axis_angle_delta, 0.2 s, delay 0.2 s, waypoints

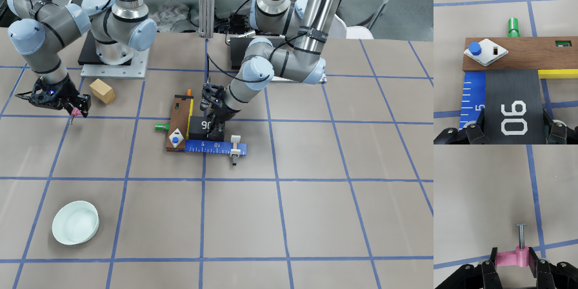R 339 -425 63, 0 0 -100, -16 -99 0, 45. L 378 8 39, -3 -42 -91, -100 6 0, 71. Camera 891 -2 803, -51 5 -86, 1 100 5

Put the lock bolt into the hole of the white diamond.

right position: 0.0 0.0 1.1; rotation: 0.00 -0.24 0.97 0.5; gripper: 0.5
left position: 0.0 0.0 0.0; rotation: 0.25 -0.04 0.97 0.5; gripper: 3.1
